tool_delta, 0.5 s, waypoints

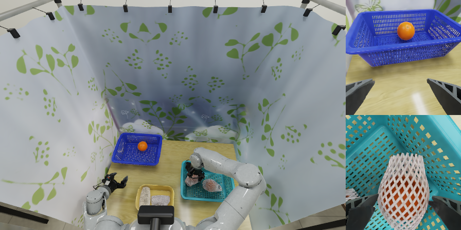R 136 1096 425, -6 100 -8, -71 2 71, 79. L -368 1051 409, 23 58 78, 96 -1 -28, 79. Camera 1170, -1 74 68, 100 1 0

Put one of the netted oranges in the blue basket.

R498499511501500500460
